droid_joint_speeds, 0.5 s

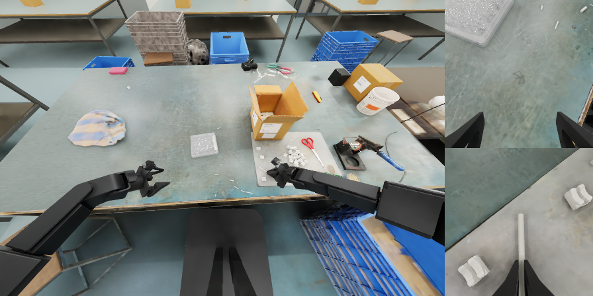R joints -20 51 73 -87 -42 3 11, 429 -218 15, 41 49 -77, 77 -64 0, 5. L joints -17 -48 -8 99 29 -41 -23, 380 274 111, 40 -58 -71, -82 -57 1, 66. Torso joints 0. Base. Camera 218 23 637, 50 0 -86, -1 -100 0

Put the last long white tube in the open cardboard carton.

[-0.06, 0.06, -0.02, -0.23, -0.11, -0.08, 0.28, 1.00, 0.00, 0.00, 0.00, 0.00, 0.00, 0.00, 0.00, 0.33, 0.000, 0.000, 0.000, 0.000]
